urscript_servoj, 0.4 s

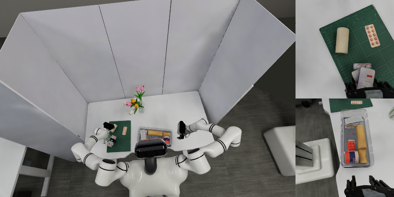R joints 23 54 -139 -100 -87 -45 129, 260 -257 170, 8 33 -94, 97 -23 1, 41. L joints -30 -79 137 70 111 54 -176, 312 332 61, 9 -5 -99, -46 -89 0, 48. Camera -110 15 1469, 50 -3 -86, -11 -99 -2
servoj([0.3996, 0.9495, -2.4310, -1.7510, -1.5143, -0.7894, 2.2448]) # right
rq_move(83) # right
servoj([-0.5280, -1.3751, 2.3946, 1.2134, 1.9420, 0.9338, -3.0653]) # left
rq_move(55) # left

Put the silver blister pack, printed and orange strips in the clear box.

rq_move(86) # right
servoj([-0.5905, -1.4172, 2.4200, 1.3301, 2.0628, 1.0099, -3.3352]) # left
rq_move(79) # left
